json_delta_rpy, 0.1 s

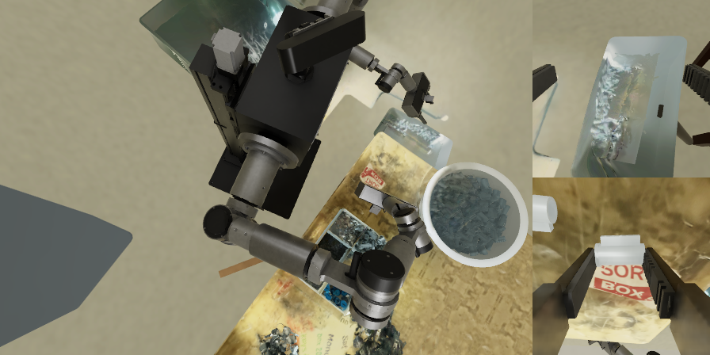R 442 -82 23, 0 33 -94, -100 2 0, 32. L 603 406 -185, 76 3 -65, 3 -100 -2, 92. Base. Head -40 52. Camera 154 -343 972, -7 17 -98, 92 40 0

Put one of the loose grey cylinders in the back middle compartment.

{"right": {"position": {"x": -1.2, "y": -7.8, "z": 19.1}, "rotation": {"roll": -0.1, "pitch": 0.2, "yaw": 0.1}, "grip": 0.00}}
